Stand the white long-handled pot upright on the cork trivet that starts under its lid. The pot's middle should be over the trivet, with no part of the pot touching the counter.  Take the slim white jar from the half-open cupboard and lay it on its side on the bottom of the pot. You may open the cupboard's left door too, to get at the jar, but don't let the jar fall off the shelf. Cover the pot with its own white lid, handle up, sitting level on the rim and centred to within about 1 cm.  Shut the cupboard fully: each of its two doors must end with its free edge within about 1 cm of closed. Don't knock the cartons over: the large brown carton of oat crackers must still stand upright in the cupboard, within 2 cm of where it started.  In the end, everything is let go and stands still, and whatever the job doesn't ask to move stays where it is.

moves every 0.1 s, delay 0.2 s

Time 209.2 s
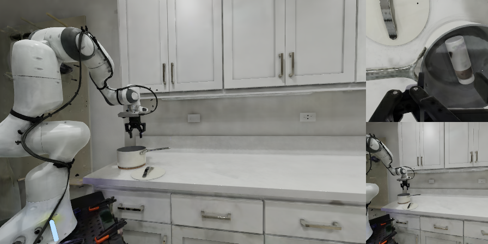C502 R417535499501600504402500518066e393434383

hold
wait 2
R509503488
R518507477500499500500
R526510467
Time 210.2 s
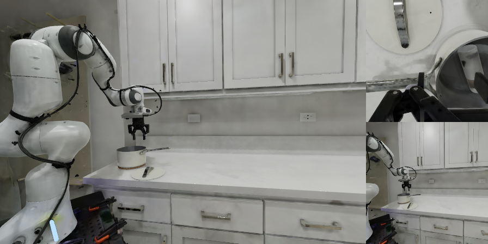C502 R425538492501600502402501518066e395434380

R518510469503497500500
R517513470504497500500
R518517471504496500500
R521522469504496499500
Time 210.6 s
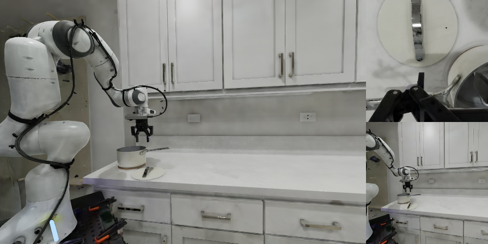C502 R433540482500600501401500516066e398434374

R516519476504497499500
R511527481505497499500
R508534487505497499500
R508543488504497499500e499499509
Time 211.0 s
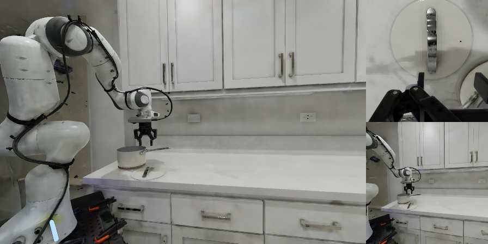C502 R440545474500600501401500515066e401435369

R505536491503497499500e497499511
R503540496502498498500
R500545501
R500550503
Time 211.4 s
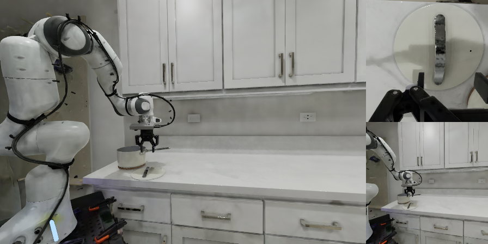C502 R443554470500600503401499513066e401435371

R499544503
R500540503
R500534504
R501531503
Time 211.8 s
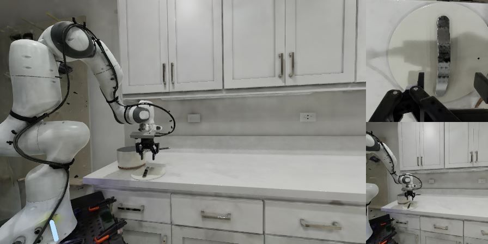C502 R443566470499600503401498513066e397434381

R502527502501499497500
R502523501501499497500
R502519500501499497500
R500516501501499497500
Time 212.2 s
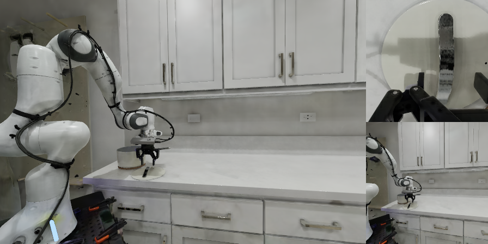C502 R443574471498600504401498513066e391435392

R500514502
R500513502
R501513501
R502510501
